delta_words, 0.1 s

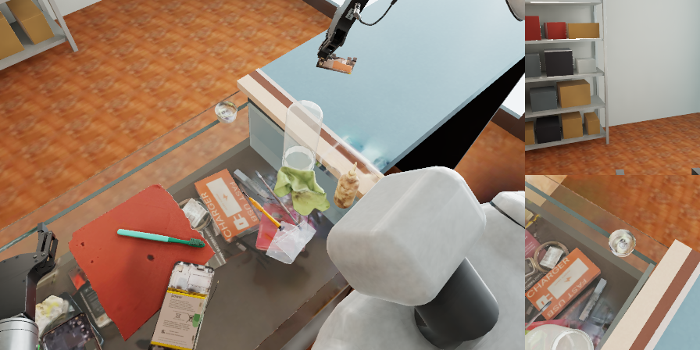R 113 459 578, -33 94 9, 24 0 97, 9. L -338 494 218, -39 27 88, 91 1 41, 62. Camera 651, 0 83 55, 100 0 0

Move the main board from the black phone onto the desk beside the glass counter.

R right 38 down 18 away 46 cw 3 close 9
